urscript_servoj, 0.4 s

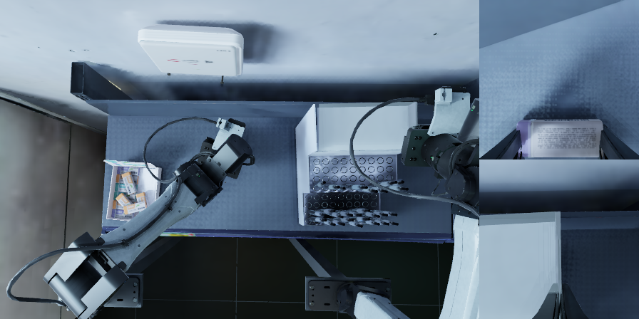R joints -12 91 94 -66 -5 -10, 372 -371 240, 47 0 -88, -1 -100 0, 3. L joints -45 120 79 -23 -13 -24, 363 -6 15, 45 -15 -88, -31 -95 0, 52. Camera 266 -53 900, 8 2 -100, 1 -100 -2
servoj([-0.2008, 1.5845, 1.6392, -1.1440, -0.0935, -0.1733]) # right
rq_move(247) # right
servoj([-0.7930, 2.0958, 1.3793, -0.4040, -0.2232, -0.4207]) # left
rq_move(120) # left

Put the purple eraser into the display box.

servoj([-0.1863, 1.5775, 1.6229, -1.1326, -0.0963, -0.1624]) # right
rq_move(254) # right
servoj([-0.8455, 1.7934, 1.2027, -0.5847, -0.3186, -0.6268]) # left
rq_move(225) # left
